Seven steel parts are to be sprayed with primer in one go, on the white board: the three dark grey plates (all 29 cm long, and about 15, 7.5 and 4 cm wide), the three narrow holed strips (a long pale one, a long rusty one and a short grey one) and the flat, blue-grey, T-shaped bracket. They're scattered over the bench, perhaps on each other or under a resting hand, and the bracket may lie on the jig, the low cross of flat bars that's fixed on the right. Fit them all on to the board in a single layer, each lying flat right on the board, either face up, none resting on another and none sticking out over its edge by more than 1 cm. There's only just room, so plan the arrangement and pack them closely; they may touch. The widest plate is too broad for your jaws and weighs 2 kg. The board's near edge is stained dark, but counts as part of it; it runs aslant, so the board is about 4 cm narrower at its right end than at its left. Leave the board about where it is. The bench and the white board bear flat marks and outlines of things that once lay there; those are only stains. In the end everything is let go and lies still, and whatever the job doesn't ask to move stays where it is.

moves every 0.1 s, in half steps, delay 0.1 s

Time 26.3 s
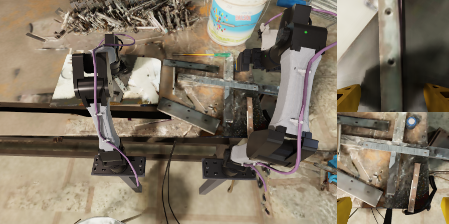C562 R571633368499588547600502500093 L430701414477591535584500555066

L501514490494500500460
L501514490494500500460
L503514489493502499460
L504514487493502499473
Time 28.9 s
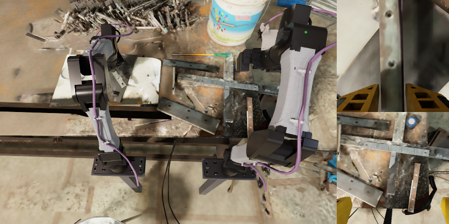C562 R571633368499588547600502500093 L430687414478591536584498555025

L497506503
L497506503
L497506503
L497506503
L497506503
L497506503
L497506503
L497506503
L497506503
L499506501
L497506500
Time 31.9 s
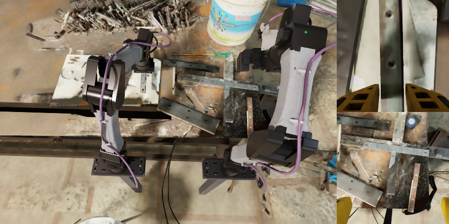C562 R571633368499588547600502500093 L470689410497592540600504499025

L527460496507508490490
L525462497507508490490
L525460497507508490490
L525460497507506490490
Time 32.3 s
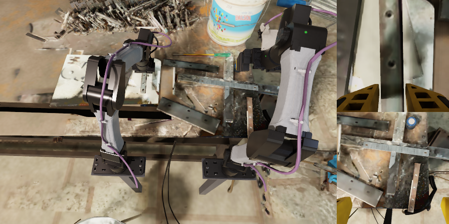C562 R571633368499588547600501500093 L470688410497592540600504498025

L523464497506506492490
L516476499504504493490
L507490499
hold
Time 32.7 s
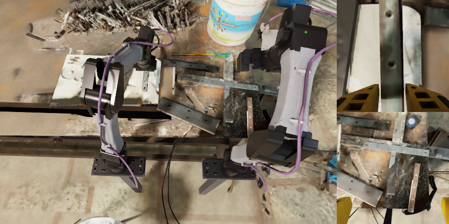C562 R571633368499588547600501500093 L473684410502590544600500496025

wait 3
L497510500
L497520500
L499544499
L499566499
L499590499
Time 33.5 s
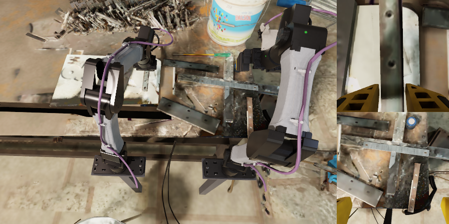C562 R571633368499588547600501500093 L473684410503590544600499496025

L499606499
L500604503
L501602504
L500590500494498500490
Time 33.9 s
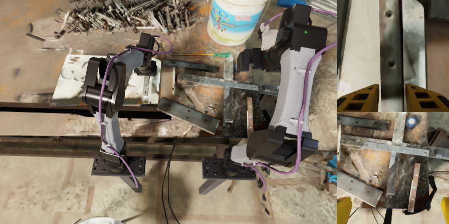C562 R571633368499588547600501500093 L473694410502590544600500496025

L499580496493498501490
L497568492493498501490
L496564487492498503490
L496560484492498503490
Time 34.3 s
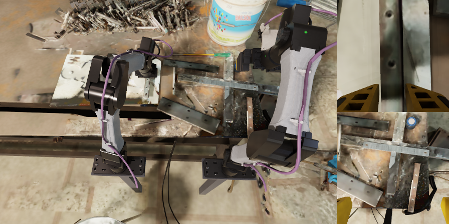C562 R571633368499588547600501500093 L473697411503590544600499496025

L497558486492498503490
L496558484492498503490
L496556484492498503490
L496556484490498501490
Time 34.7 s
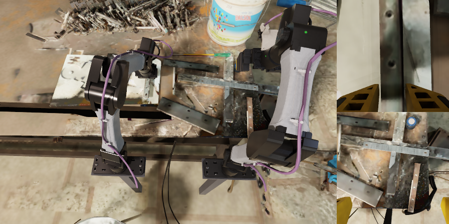C562 R571633368499588547600501500093 L473697411503590544600499496025

L496556484490498501490
L497548486492498503490
L497530492
L500508500
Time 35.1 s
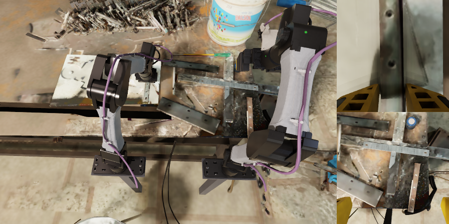C562 R571633368499588547600501500093 L473704409502591541600500496025

L500506497
L500506497
L500506497
L500506497
L500506497499500499524
L500506497499500499524
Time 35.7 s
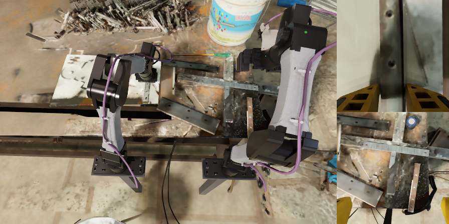C562 R571633368499588547600501500093 L473704409502591541600500496026

L500506497497500500521
L497508492
L497506489494500503500
L497506489
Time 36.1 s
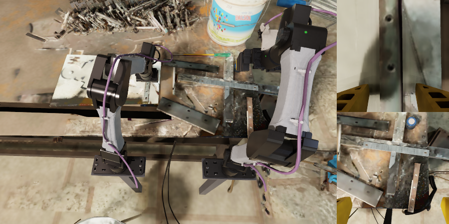C562 R571633368499588547600501500093 L473704410502590543600499496047

L496480501501500501500
L497452514508498500500
L497426514508498500500
L497400514507498501500
L500376511508502500500
L501362504510504499500
L508380486508516500500
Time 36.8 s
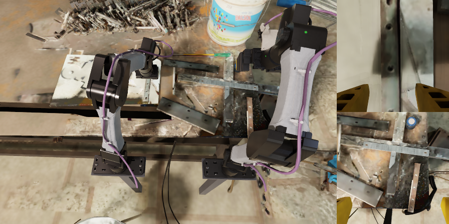C562 R571633368499588547600501500093 L474695411502590543600500496047

L518404470506526500500
L532436453503544503507
L547456442501558501507
L558470428503574500509
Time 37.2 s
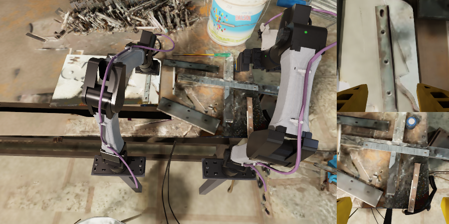C562 R571633368499588547600501500093 L477688407507590543598500482053

L565476415503584500506
L571470418508592497509
L578462425511596494506
L579456429514596491508
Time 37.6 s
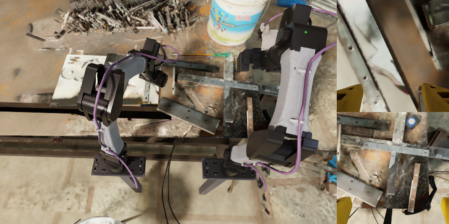C562 R571633368499588547600501500093 L487690395522591534584499446064

L578458428514596489506
L576462421511598489509
L575462416511598489506
L575464414510598487508
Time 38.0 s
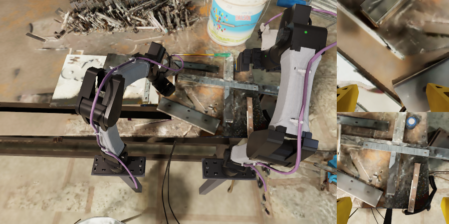C562 R571633368499588547600501500093 L498689385538590523553499415074

L573464409507598487506
L571464409506598486509
L572462411504598484506
L569462422504592484507
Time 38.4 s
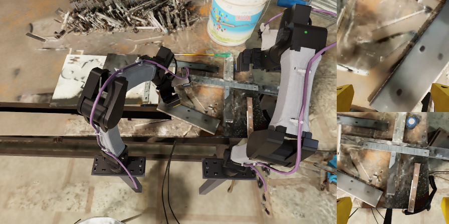C562 R571633368499588547600501500093 L509687373548588505510500401084

L565468426500588486505
L551474432497574489506
L541476439496564490500
L527474450496548490500
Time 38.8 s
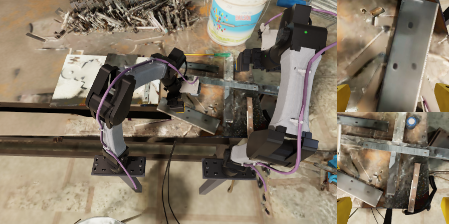C562 R571633368499588547600501500093 L519687365549586487473501404091

L520474460496538490500
L511474472496524493500
L507474479496516493500
L504474484496512493500
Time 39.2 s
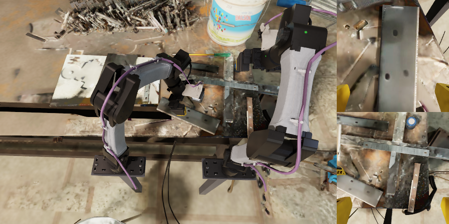C562 R571633368499588547600501500093 L521687362548586482461502408091

L503474486496508493500
L504474487494508494500
L504474487494506494500
L503478489494506494500
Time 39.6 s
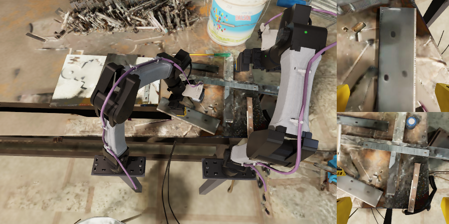C562 R571633368499588547600501500093 L521685362548585480459502409091

L500488489496504496500
L499494493
L499496499
L499496501
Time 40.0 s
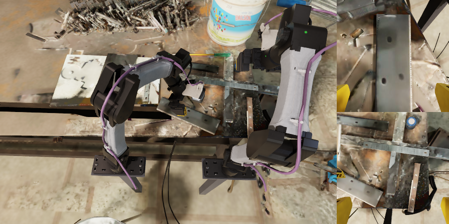C562 R571633368499588547600501500093 L521684360549584477457500410091

L500496503
L500496503
L500496503
L500496503
L500496503
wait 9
L501506501503500503500
L500514503
L499538504506500508500
L499562504509500514500
L497588506510500518500
L494612503509500525500
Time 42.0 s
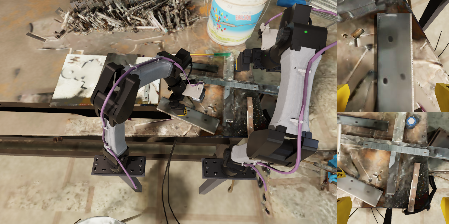C562 R571633368499588547600501500093 L522686360548585479456503410091

L493616504504498524500
L490616504503496523500
L490596504503496517500
L490582504501496513500
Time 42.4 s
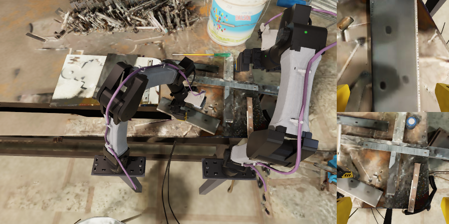C562 R571633368499588547600501500093 L522697360542589481455502411091

L492568503501496510500
L490564499499498510500
L489558494497498511500
L487554493497498511500
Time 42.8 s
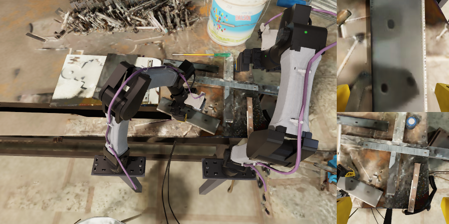C562 R571633368499588547600501500093 L523699361542589483455504411091

L486550492496498513500
L486550492496498513500
L484550490496498513500
L486548492496498513500
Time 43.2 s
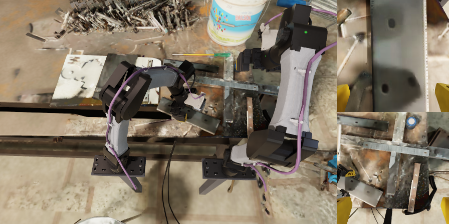C562 R571633368499588547600501500093 L522700362542589483455504411091

L487542490494498511500
L492526494497498506500
L497510500
hold
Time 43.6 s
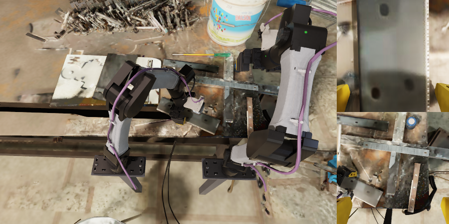C562 R571633368499588547600501500093 L521706360538591482456500410091

hold
hold
hold
hold
L500498500500500500460
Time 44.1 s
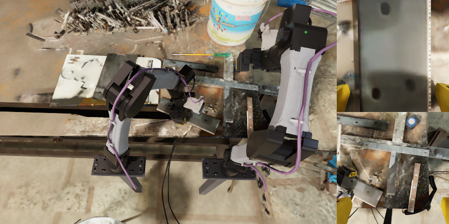C562 R571633368499588547600501500093 L521706361538591482456501410091

L500498500500500500460
L500498500500500500460
L501498501500500500460
L501498501500500500460
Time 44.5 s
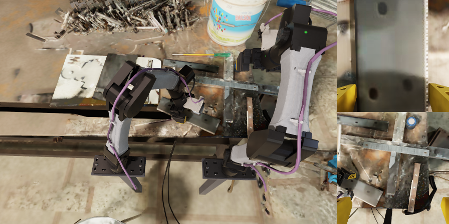C562 R571633368499588547600501500093 L521706360538591482456500410074

L508490506503500497490
L513482510504500493490
L523462514507500487490
L531442520508500480490
L530420518510500482490
L530398518508500483490
L521380513507500487490
L513366507504500493490
L511370503504502490490
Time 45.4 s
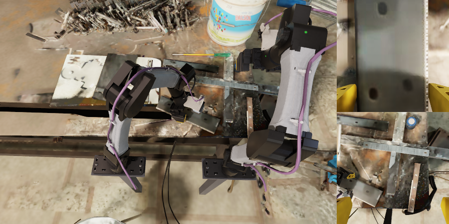C562 R571633368499588547600501500093 L520703361534592481457497410074

L508378497503502489490
L513394496506502486490
L514404497506502483490
L520410503507502482490
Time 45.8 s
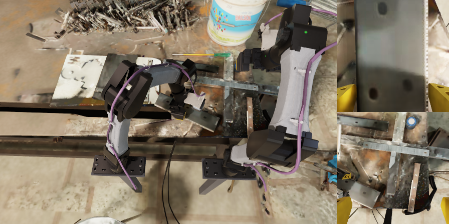C562 R571633368499588547600501500093 L518699360530593479457493410074

L525410506508502480490
L527410507510502479490
L528410508511502477490
L527418507511502477490
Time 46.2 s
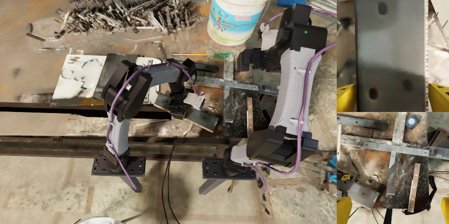C562 R571633368499588547600501500093 L518696360531593480457494410074

L523434503508502480490
L517460497501502484490
L511484494497502492490
L507500496
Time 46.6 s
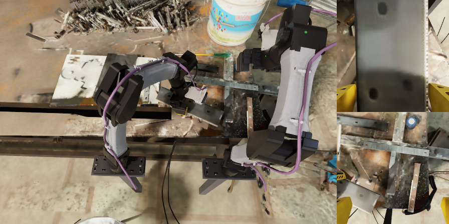C562 R571633368499588547600501500093 L521687361538591483457501410074

L504504501
L504504504
L504504504
L504504504
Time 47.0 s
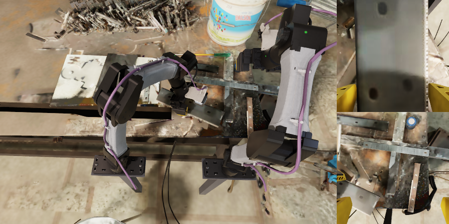C562 R571633368499588547600501500093 L521687360538591482457500410074

L497504508501496499490
L489504511501494499490
L466502517501484499490
L445502521500476500490
L414502533501464501490
L393500537501454501490
L374500544503446500490
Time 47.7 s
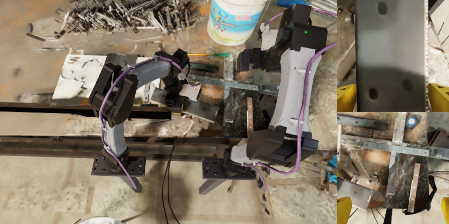C562 R571633368499588547600501500093 L511686364541590486469499405074

L364500548503440500490
L359502551501436501490
L359504551501436501490
L359508548501436501490
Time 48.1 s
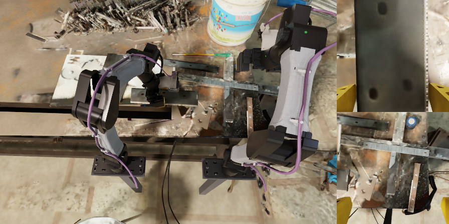C562 R571633368499588547600501500093 L489684373543590500502499400074

L359508545501438501490
L359510545500438503490
L357508547500438503490
L359506548501438504490
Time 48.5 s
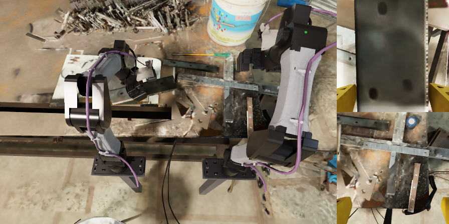C562 R571633368499588547600501500093 L466684381541590514535499406074

L356504554501436504490
L353502562503436506490
L349504569503436506490
L345512571500434506490
